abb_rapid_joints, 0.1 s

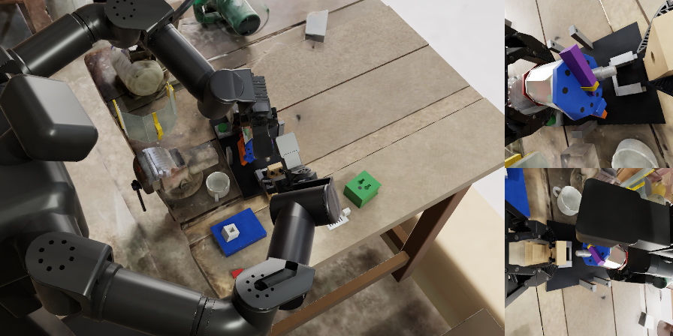R joints -86 -44 99 -90 -55 24 38, 510 -47 63, 8 65 -76, 99 -13 0, 35. L joints -101 14 -119 -86 5 53 -72, 547 123 66, 18 35 -92, -93 36 -5, 72. Camera 103 -640 1211, 27 47 -84, 87 -49 0
T_ROB_R: MoveAbsJ [-86.4,-44.0,99.3,-90.4,-54.5,23.8,38.3], vmax, fine, tool0;
T_ROB_R: g_MoveTo 34.9;
T_ROB_L: MoveAbsJ [-101.1,13.9,-118.7,-86.1,5.1,52.5,-72.2], vmax, fine, tool0;
T_ROB_L: g_MoveTo 72.0;

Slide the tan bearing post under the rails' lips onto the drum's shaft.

T_ROB_R: MoveAbsJ [-86.6,-44.0,99.1,-90.3,-54.6,23.7,38.3], vmax, fine, tool0;
T_ROB_R: g_MoveTo 0.0;
T_ROB_L: g_MoveTo 30.9;
